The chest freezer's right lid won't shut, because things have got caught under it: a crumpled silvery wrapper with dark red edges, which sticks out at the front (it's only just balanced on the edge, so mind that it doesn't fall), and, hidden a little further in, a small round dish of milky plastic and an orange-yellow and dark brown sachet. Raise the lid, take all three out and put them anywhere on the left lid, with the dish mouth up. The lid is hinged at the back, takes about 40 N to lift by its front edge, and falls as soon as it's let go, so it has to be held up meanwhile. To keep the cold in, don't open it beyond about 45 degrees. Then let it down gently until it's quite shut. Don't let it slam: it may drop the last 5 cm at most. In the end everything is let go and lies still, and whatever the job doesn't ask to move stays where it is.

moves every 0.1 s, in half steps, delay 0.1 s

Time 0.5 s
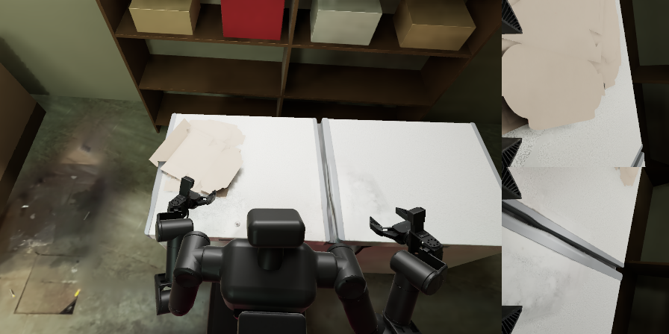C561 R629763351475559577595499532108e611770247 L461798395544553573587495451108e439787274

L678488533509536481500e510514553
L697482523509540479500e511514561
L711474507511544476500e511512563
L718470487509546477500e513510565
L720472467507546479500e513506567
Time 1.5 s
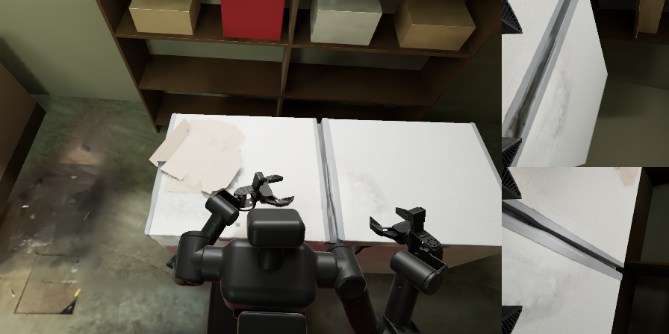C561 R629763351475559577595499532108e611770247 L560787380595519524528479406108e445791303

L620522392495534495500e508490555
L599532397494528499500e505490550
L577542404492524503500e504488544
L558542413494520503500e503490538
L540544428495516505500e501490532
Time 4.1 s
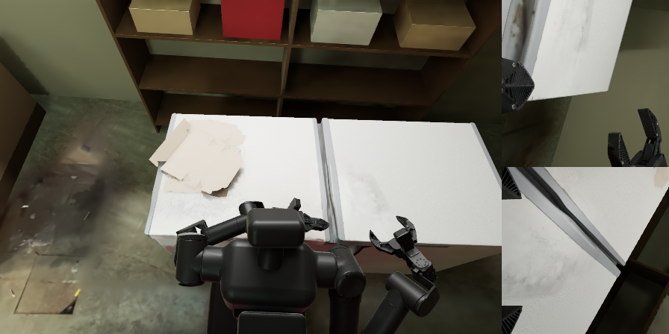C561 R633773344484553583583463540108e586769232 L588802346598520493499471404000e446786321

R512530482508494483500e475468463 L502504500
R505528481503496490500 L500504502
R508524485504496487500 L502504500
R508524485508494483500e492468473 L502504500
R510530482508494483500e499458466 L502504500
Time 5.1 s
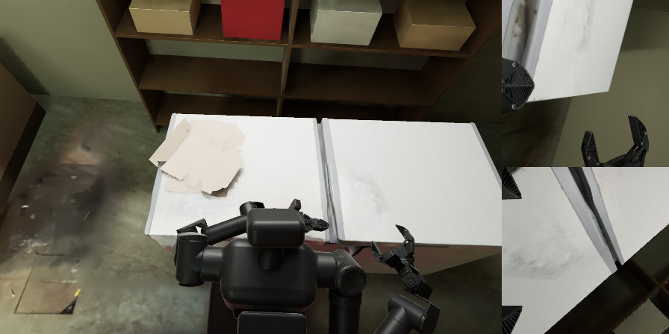C561 R638783338490545589563434540108e582759223 L589803346598521493500471404000e446786322

R506524485504496487500 L502504498
R508522487508494485500e517480490 L502502500
R512526486508494483500e525474488 L504502499
R506526483500494488500
R506524485504496487500 L502502498
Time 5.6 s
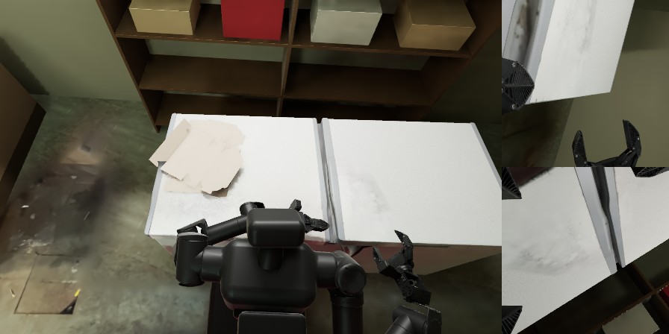C561 R640788334492542590552424540108e585755221 L589804346598521493500472404000e446786322

R508522487508494483500e520488497 L502502498
R512524486510494482500e526486496 L502502498
R506524483502494488500 L504502497
R506524487504496487500 L504502497e498494512
R507524491508494483500e515506508 L504502497e498494512
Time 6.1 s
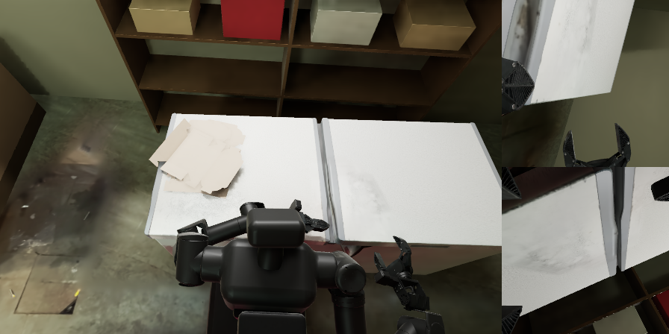C561 R641793331493537592538415537108e589755222 L590804346598521493499471404000e447786322

R511526492510494482500e519506509 L500504500502500502500
R505522491504494487500 L500504500
R505520495506496487500 L500504500
R506522497508496483500
R508526499510496482500e508518515 L502504500
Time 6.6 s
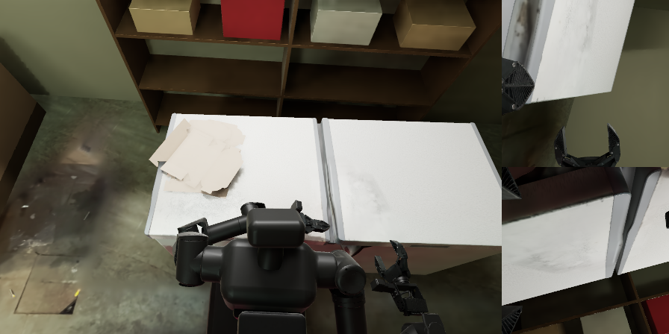C561 R642800329493533594523409534108e591759225 L590805346597521493499472404000e447785323

R506518499508496487500e513506508
R502524498506494487500 L502502500
R502526500506494485500 L502502500
R505520503508496487500e506514513
R505516503508496487500e507502505 L502502498
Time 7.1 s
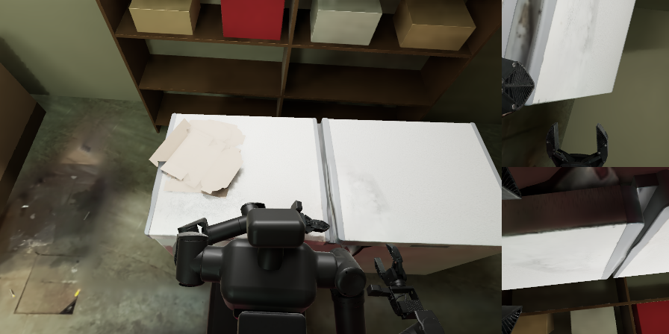C561 R643805329492527596509404527108e592763228 L590806346597522494500473404000e447785323

R500518500505496489500 L504500497502500500500
R500518500503498492500 L502502500e498494512
R500514502505498491500 Le498494512
R502514502505498491500e512490496 L498504502
R502512502505498493500e515484492 L500504500
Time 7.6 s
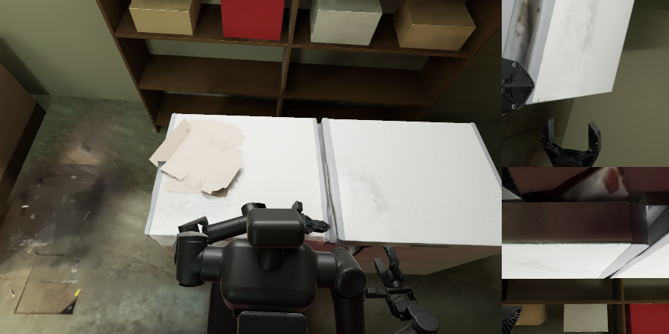C561 R643809330493523597499403523108e593764230 L590806346597521493499473404000e447785324

R494518497501496494500
R496516499501496494500
R500512500501498494500 L500502500
R502508502503498495500e513488494
R500508502503498495500e515482492
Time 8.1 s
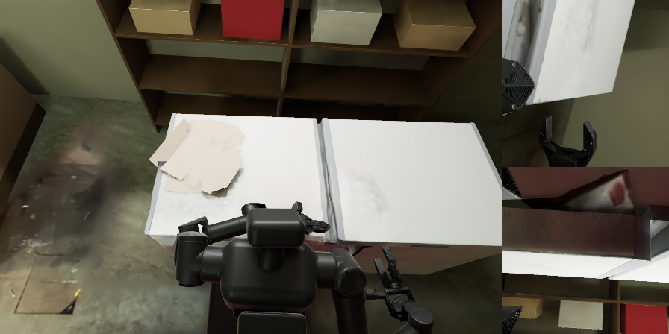C561 R643812330492521597493402520108e594763229 L590806346597522494500473404000e447785324

R495512497
R495510497 L502500500
R500506500501498496500
R500508500e513486494 L502500500
R500506502e515484494 L502500500e499494510
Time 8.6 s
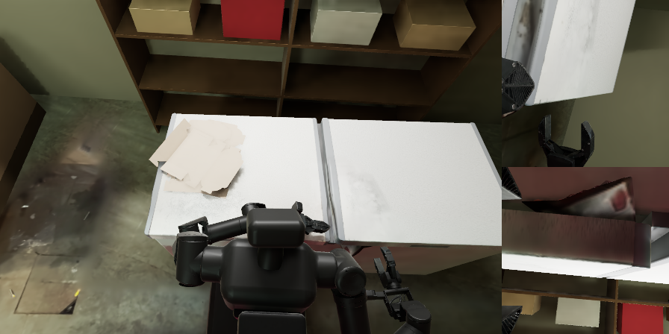C561 R643814330491520598490402519108e596761228 L590807346597522494500473404000e447785325

R495510497500498498500 Le500494512
R498508498
R500508498501498496500
R500506500e514488496
R500506502e514484496
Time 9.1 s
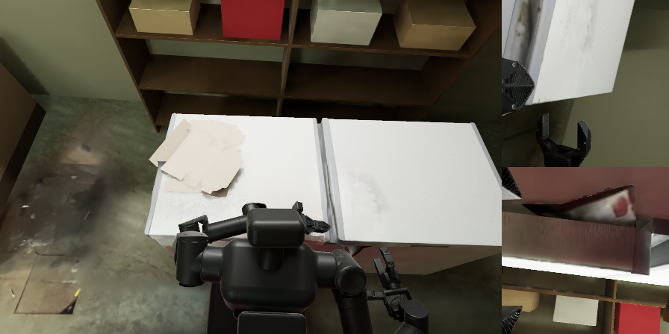C561 R643815330491519598487402518108e598759228 L591806346597521494500473404000e447784326

R497510496500498498500 L500502500
R499508496
R500508498499500496500
R500506500
Re510490499
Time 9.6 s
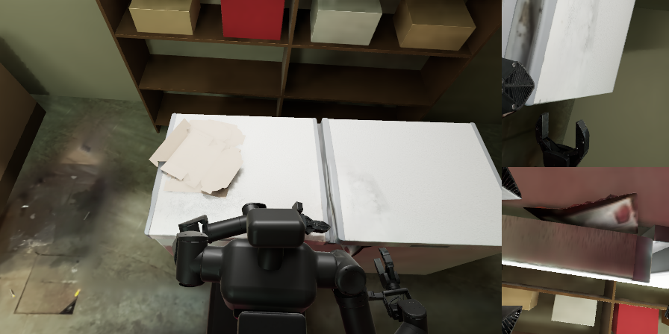C561 R643817329490520598485403518108e600758227 L591807346597522494500473404000e447784326

Re512490498
R496502499
hold
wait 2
R519500520502504500500e515500508
R562506556504516499500e540504525
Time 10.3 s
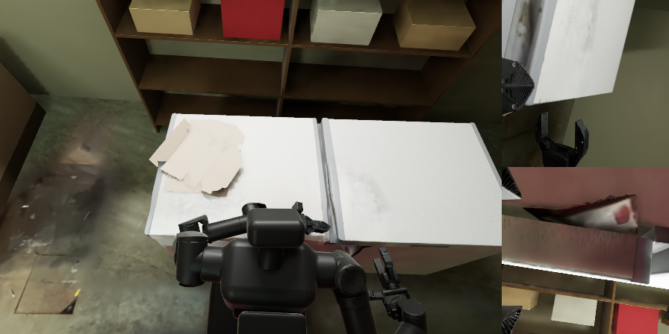C561 R644817330492519598485403517108e602757228 L591807346597522494500473404000e447784326

R596518579500526500500e558504536
R578520566498522500500e547504534
R532514530498510500500e522502515
R507508505
R502504500
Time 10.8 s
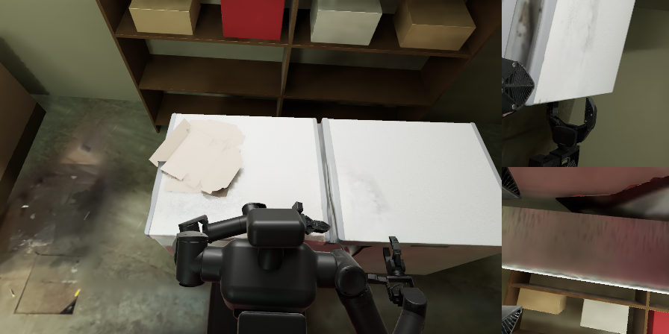C561 R658819342505518598487403519108e610757233 L591807346597522494500473404000e447784326

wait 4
R500502502
R501500504
R501500506
R501498506
R499500506
R499500506
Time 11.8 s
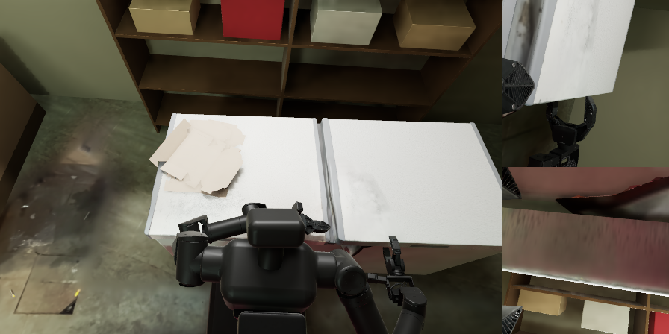C561 R659820343506519598488403520108e610758233 L591807346597522494500473404000e447784326

R499498508
R499498506
R499498506
R499498508
R499496508
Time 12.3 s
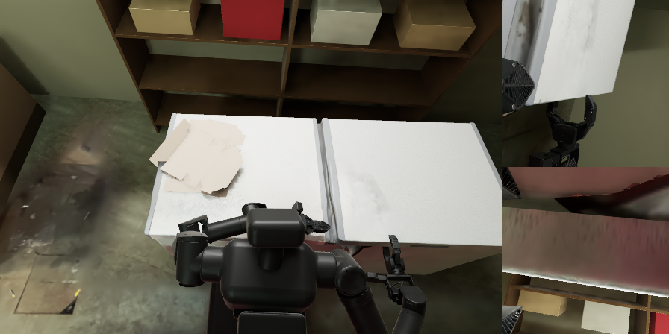C561 R659820344506519598488403520108e610758234 L591807346597522494500473404000e447784326

R499496508
R499496508
R499496508
R497496508
R497498508
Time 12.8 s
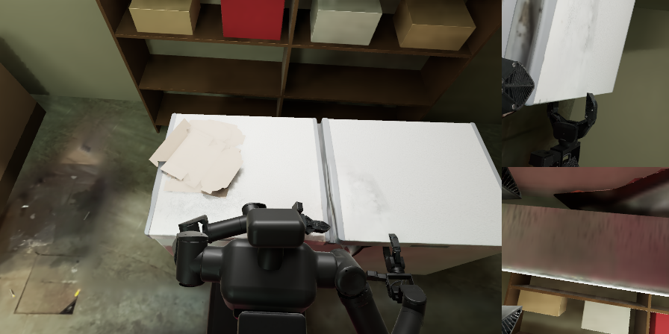C561 R659820345506519598488403520108e611758234 L591807346597522494500473404000e447784326

R497498508
R499498508
R499498508
R499498508
R499498506
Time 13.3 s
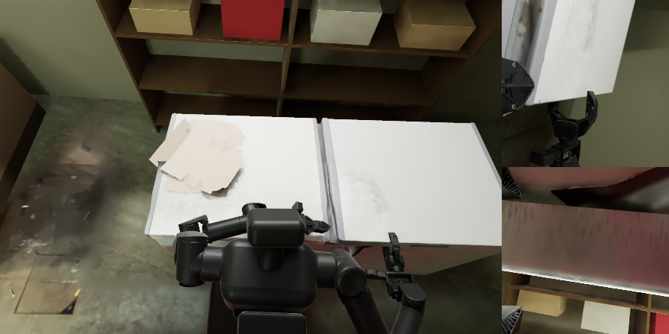C561 R659820347506519598488403520108e611759235 L591807346597522494500473404000e447784326

R499498506
R499498506
R499498508
R499498508
R499498508
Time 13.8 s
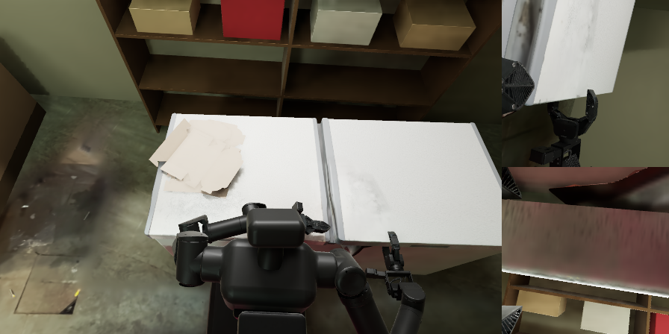C561 R659820348506519598488403520108e611759235 L591807346597522494500473404000e447784326

R499498508
R499498508
R499498510
R500500500
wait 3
R501494504
R503488508
R503484510
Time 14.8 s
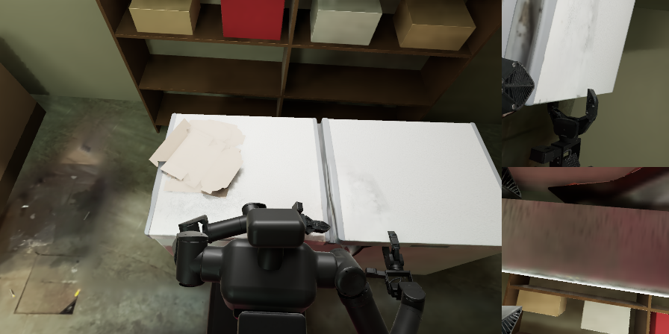C561 R659820348506520598488403520109e611759236 L591807346597522494500473404000e447784326

R504480512
R504478512
R504476512
R506474511
R506474511
